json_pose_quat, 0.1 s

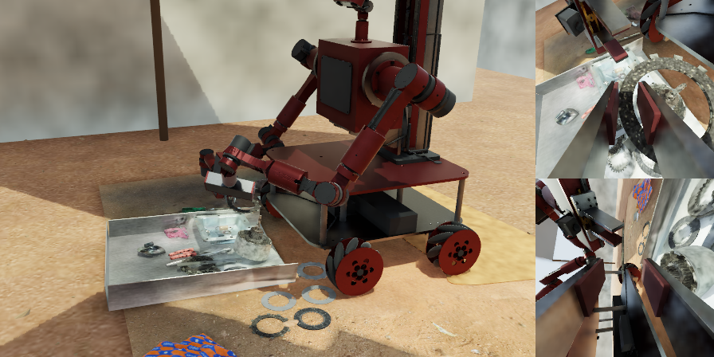R 438 -95 237, -7 98 -19, 13 -18 -98, 39. L 465 -12 244, -23 -72 -66, -87 46 -19, 18. Camera 949 1676 952, -32 -88 -34, -94 34 0
{"right": {"position": [0.438, -0.095, 0.237], "rotation": [0.637, -0.767, -0.073, -0.016], "gripper": 0.039}, "left": {"position": [0.465, -0.012, 0.244], "rotation": [0.299, 0.438, -0.799, 0.284], "gripper": 0.018}}

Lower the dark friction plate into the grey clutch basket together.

{"right": {"position": [0.437, -0.087, 0.236], "rotation": [0.640, -0.765, -0.070, -0.018], "gripper": 0.027}, "left": {"gripper": 0.000}}
